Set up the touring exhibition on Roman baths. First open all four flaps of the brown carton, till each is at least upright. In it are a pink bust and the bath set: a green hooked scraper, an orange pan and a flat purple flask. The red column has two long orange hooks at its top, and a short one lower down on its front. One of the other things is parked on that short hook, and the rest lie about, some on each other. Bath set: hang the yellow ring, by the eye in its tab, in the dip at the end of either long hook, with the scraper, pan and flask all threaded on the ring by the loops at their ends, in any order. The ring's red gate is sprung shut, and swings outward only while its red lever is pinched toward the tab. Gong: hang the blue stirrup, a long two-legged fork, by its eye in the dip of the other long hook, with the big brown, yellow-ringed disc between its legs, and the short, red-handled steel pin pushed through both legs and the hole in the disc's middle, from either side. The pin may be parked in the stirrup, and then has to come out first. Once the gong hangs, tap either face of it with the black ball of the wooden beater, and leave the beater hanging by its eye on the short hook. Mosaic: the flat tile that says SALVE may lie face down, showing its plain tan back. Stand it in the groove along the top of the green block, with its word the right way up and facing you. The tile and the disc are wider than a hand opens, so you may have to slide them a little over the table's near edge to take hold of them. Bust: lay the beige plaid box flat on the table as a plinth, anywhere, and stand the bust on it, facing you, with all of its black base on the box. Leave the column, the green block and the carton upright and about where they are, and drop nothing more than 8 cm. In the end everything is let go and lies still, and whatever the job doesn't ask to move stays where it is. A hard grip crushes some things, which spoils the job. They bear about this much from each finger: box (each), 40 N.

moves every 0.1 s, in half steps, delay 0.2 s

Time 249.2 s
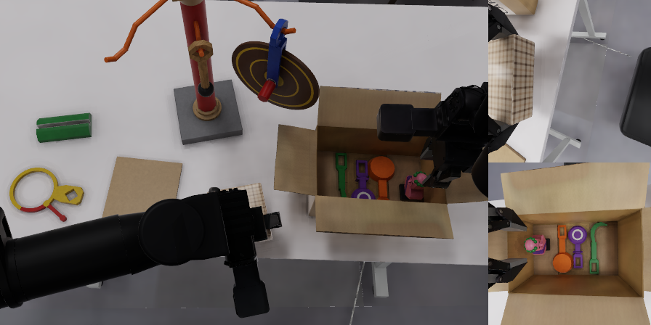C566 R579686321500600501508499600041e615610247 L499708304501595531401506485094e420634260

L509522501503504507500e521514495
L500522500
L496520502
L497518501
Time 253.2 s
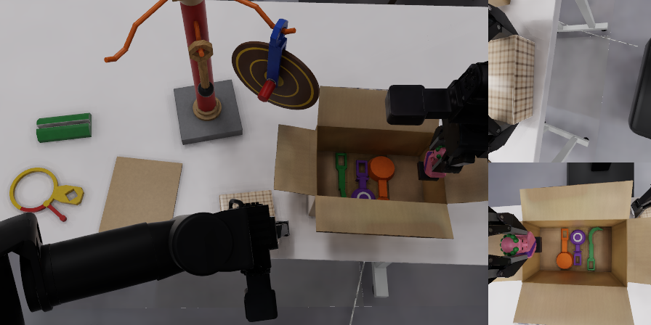C566 R577673320500600499503501600031e618604247 L502718305497594534401501489097e426637260

R448458474503470502490 L504472491
R436452466502464501490 L504448483
R433456464502464501490 L502442487
R439464468503468502490 L497448491501498498500
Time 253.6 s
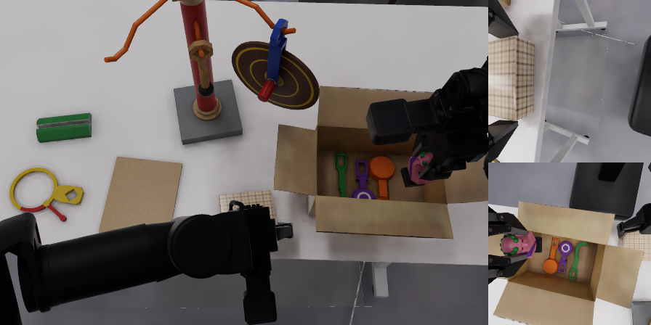C566 R567666314499600500484500599031e619602247 L502715303497594533401500490107e425637260

R451476476502474501490 L496460495
R448480474502474501490 L482472505499496497495
R441482469503470502490e492484516 L465478515498494499495
R444484472502474501490e493482517 L464480521500494500500
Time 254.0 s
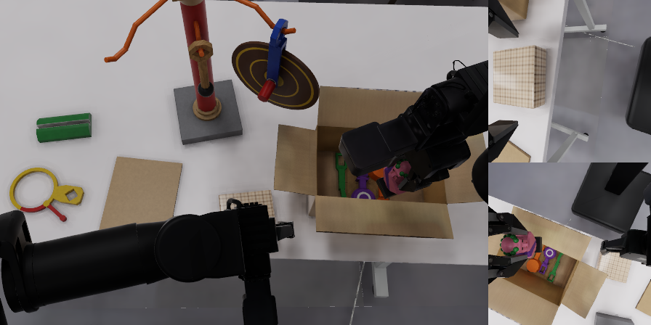C566 R556660308498600501464498593031e618600248 L501706301497594533401501489107e421635260

R448488474503472499490 L460482523500492500492
R438492470503468499490 L450482527499490502493
R454496476502476501490 L461486522500492500495
R459502482502474501490 L457488524502490501492
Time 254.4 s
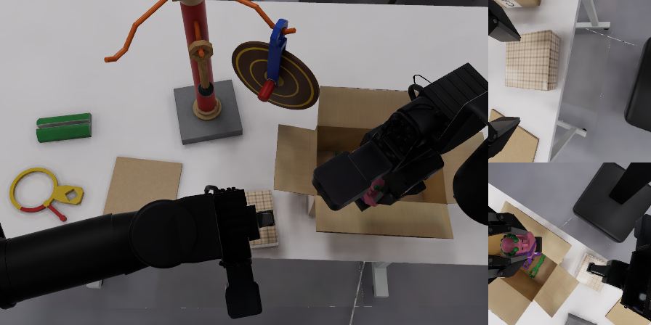C566 R543657301497600502443497582031e616598252 L491702305494595531402500482097e415631259

R456506482502468501490 L445490528500486500493
R466506486500476500490e488486518 L458492522500488500495
R476510496501476498490e489484517 L460494523502488501492e485498487
R477516499503468499490 L448496527502484501493
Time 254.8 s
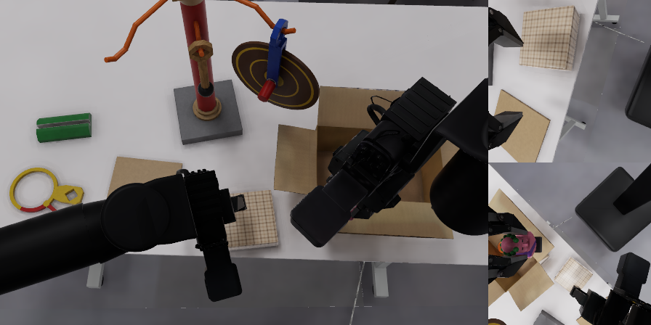C566 R535658297496600501430496571031e613598255 L482701309492595531403500475090e410629258

R481514499500478500490 L453498523501486503495
R478520504501478498490 L456500526502488501494
R468530507501470498490 L447504532502486501495
R475524505500478500490 L455502527502488501500
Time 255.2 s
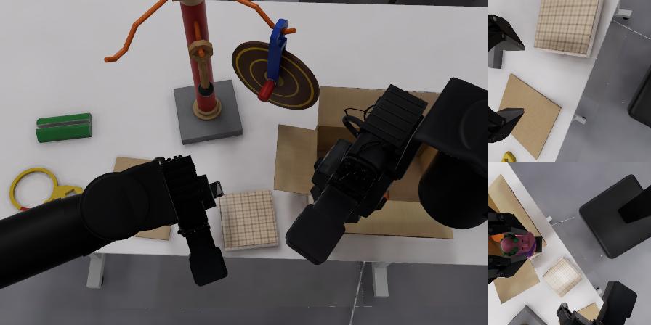C566 R531661297496600501418496557031e611597257 L474700314488595530406499466082e407628256

R469528513501480498490 L460504523502488501493
R453538519499472497490 L452508528503484502494
R458532512498476499490 L454508524503486502500
R460530519501482498490 L462508520504488501493
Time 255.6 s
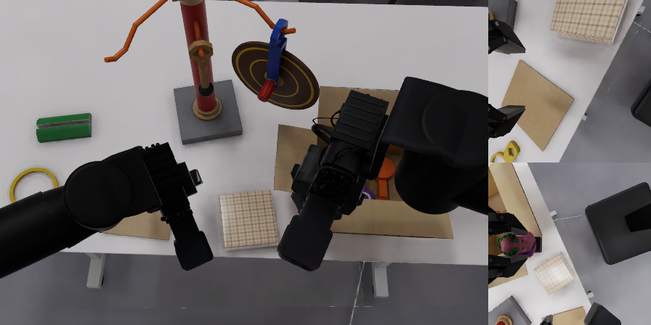C566 R523668299497600500407497538031e603599263 L463701320484594530410498456073e404626255

R453538523499480497490 L460510523504486501494
R448540520499478497490 L458510522503486502500
R467526516501486498490 L473506515502490501500
R472522512498490499490 L478506511502492501493
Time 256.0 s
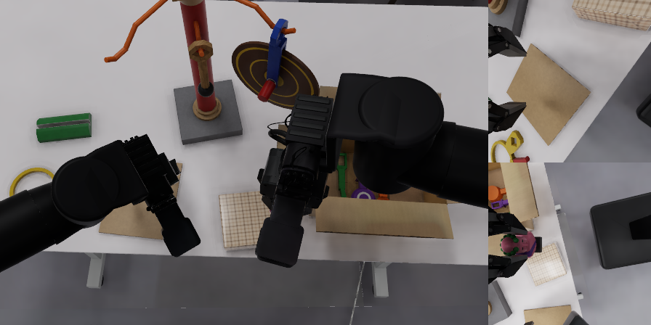C566 R515674302498600500403498525031e594601268 L456703324481593531414499449067e402625255

R472524512498488499490 L478508511502492501493
R472522510500488500490 L479508510503492502500
R479518510500492500490 L482506509503494502500e501510491
R483514508498494499490 L487506505503494499500
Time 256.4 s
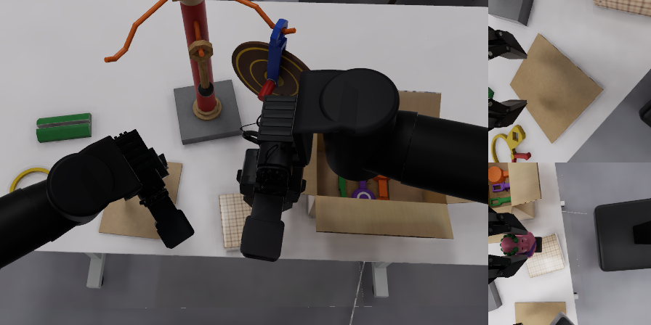C566 R508679304499600500401499516031e585602271 L451704326478593530418499443061e402626254

R485512504499494497490 L489504505
R486510503 L492504504
R488510504500496500490 L491502506502496501500
R489510505500494500490 L491502506
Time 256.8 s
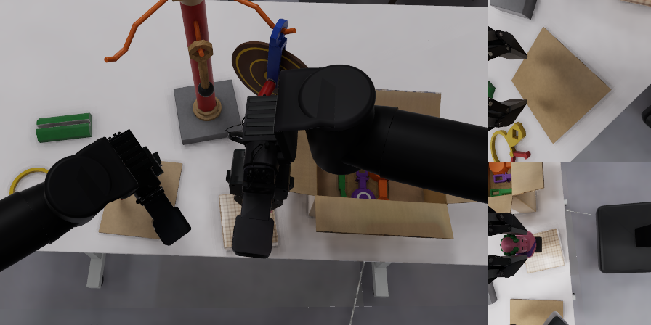C566 R505681306500600499401500512031e580603273 L448705327477592531419500441061e402627253

R488510504 L492504504500496500500
R491506503 L495502504
R494504501
hold
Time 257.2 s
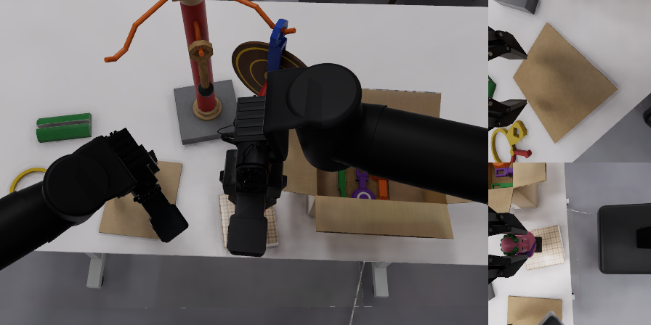C566 R503683307501600500400501509031e576603273 L446706328475592531421499439061e402627253

hold
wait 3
R497518501499498502490
R494530501
R497532501
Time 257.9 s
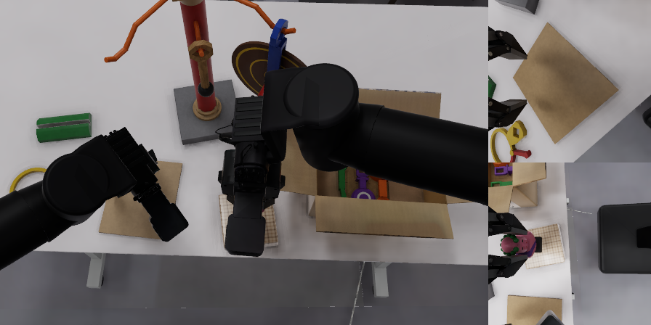C566 R502684307500600499400500509031e575603273 L446706328476592531421500438061e402627253

R497526501
R497522501
R497518501500498500490
R497514501
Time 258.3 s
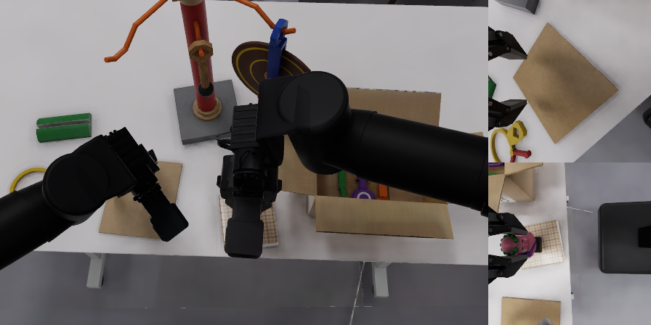C566 R502690307500600499400500508031e573606273 L446706328476592531421500438061e402627253

R500512500
R500514500e496518495
R500514500e496518492
R499508497
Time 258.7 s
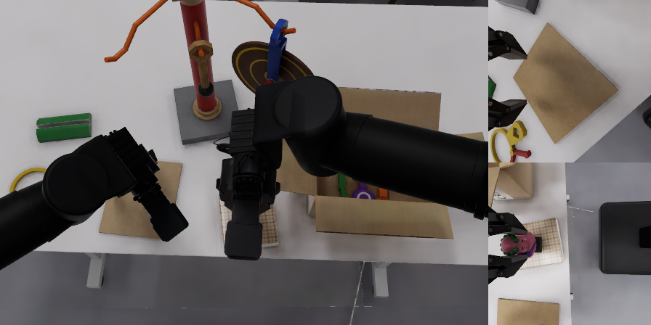C566 R502693308500600500400500507031e572607273 L446706328476592531421500438061e402627253

hold
hold
hold
R499498502500500500522 L485510521
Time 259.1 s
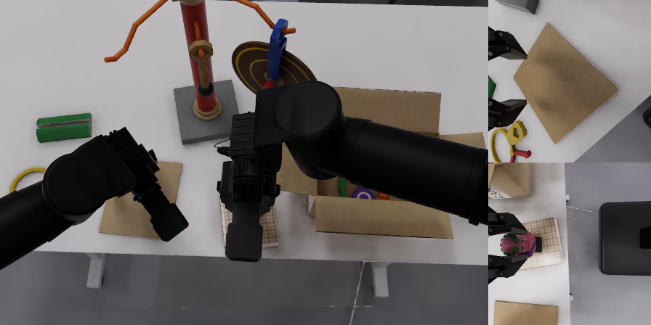C566 R501694307500600499400500507031e571609272 L446706328476592531421500438061e403627253

R500500500500500500522 L471520546
R500474500500500500519 L460522555
R500446500500500500505 L463522555
R498430506 L474524535
R498432506 L485526519
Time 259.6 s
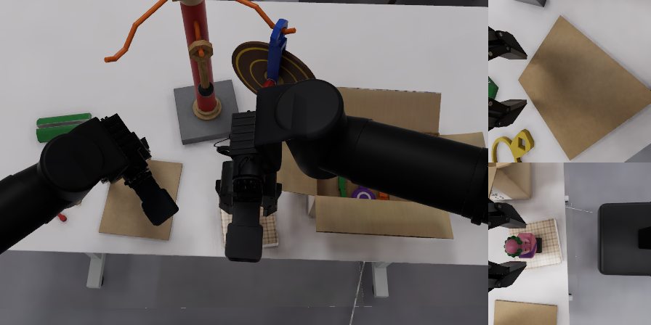C566 R501691307500600499400500507051e572608272 L441710337476592531421500439061e405626256

R499460504 L501522496
R499486504 L510516482
L521510469
Re501510496 L529506461
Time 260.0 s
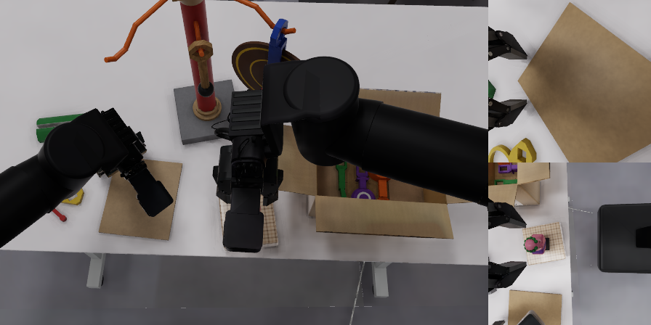C566 R501681307499600499400499507051e575604273 L439714340476592531421500438061e408627258

Re501510496 L531504458
L529504457
L530504455
L530504455
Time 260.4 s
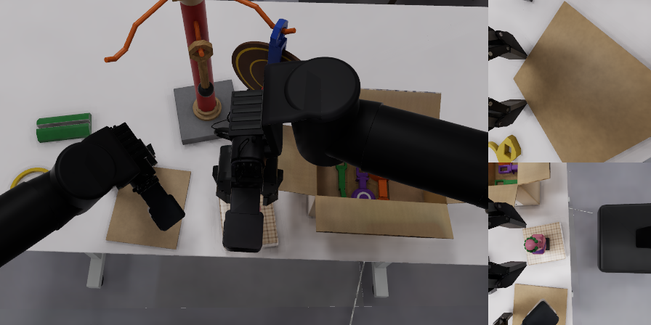C566 R501681307499600499400500507051e575605273 L444714334476592531422500438061e407629256

L528504459
L525504459
L521502466
L518504471
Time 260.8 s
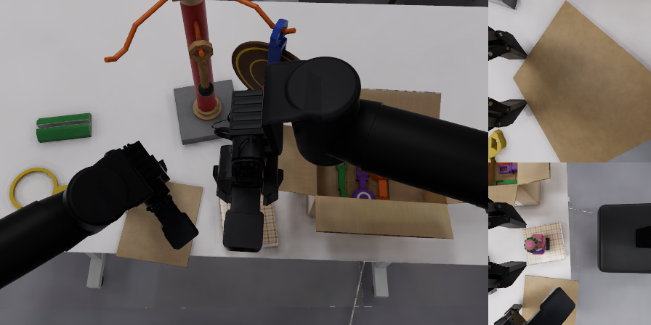C566 R501681308499600499400500507051e575605273 L451714326476592531421500438061e406631252

L508494484
L503486492
L499480497e495500494
L501476498e495500494
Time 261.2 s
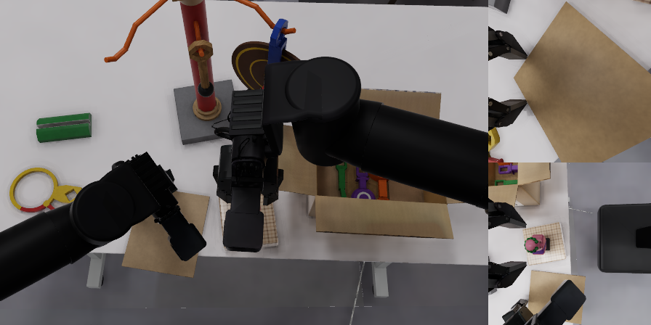C566 R501681307500600499400500507051e575605273 L453713322476592531421500438061e406632251

L501480496
L501484496
L499486497
L501486498
